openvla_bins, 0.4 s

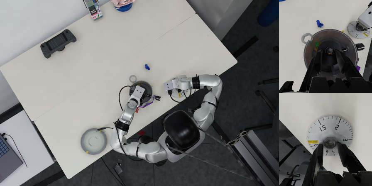R 226 -35 1454, 1 19 98, -18 -97 19, 31. L 5 -1 1373, 34 -48 81, 89 45 -10, 33. Camera 1440, -1 -20 -98

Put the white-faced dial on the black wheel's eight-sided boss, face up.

110 124 92 128 125 110 63 106 138 104 127 128 130 86
